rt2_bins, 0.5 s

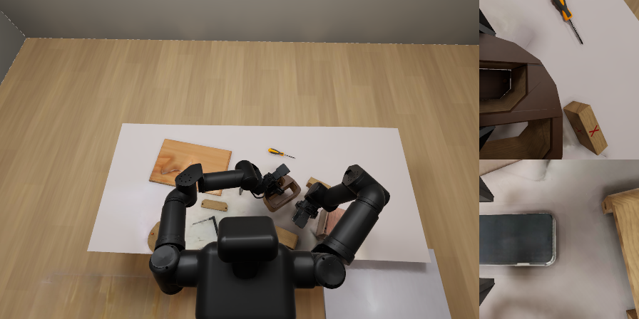R 281 -323 49, 0 0 -100, 59 81 0, 77. L 400 -164 166, 29 -44 -85, -83 -56 0, 83. Camera 6 3 1375, 40 2 -92, 1 -100 -2

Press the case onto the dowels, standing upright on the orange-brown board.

0 128 128 128 128 128 128 69 125 139 158 127 128 136 92
